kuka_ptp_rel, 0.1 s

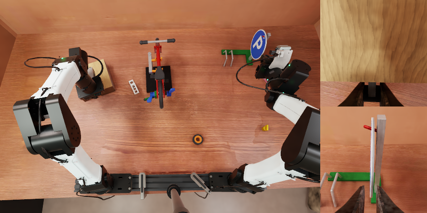R joints -23 104 50 33 -20 -8, 474 -391 146, 94 -3 -34, -3 -100 -1, 14. L joints 10 115 81 -57 1 -10, 359 311 56, -1 0 -100, 34 -94 0, 18. Camera 60 23 786, 32 2 -95, -1 -100 -2

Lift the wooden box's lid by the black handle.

R: GRIP(14.5)
L: PTP_REL {A1 -0.35, A2 -2.89, A3 -1.50, A4 0.20, A5 -1.05, A6 -0.78}
L: GRIP(11.7)
